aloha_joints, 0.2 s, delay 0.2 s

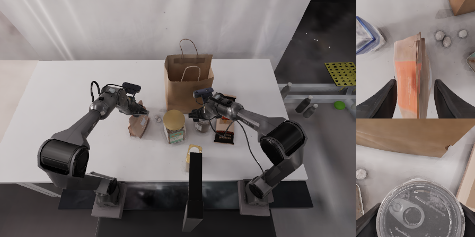R joints 42 95 -59 -11 43 31, 303 -100 100, 33 6 -94, 19 -98 0, 72. L joints -19 79 -55 -4 48 4, 298 199 149, 32 -12 -94, -34 -94 0, 37. Camera -183 14 900, 51 0 -86, 0 -100 0
[-0.330, 1.387, -0.953, -0.068, 0.844, 0.074, 0.36, 0.731, 1.659, -1.033, -0.193, 0.746, 0.549, 0.69]

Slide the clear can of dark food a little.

[-0.330, 1.387, -0.953, -0.068, 0.844, 0.074, 0.36, 0.722, 1.617, -1.040, -0.172, 0.789, 0.518, 0.31]
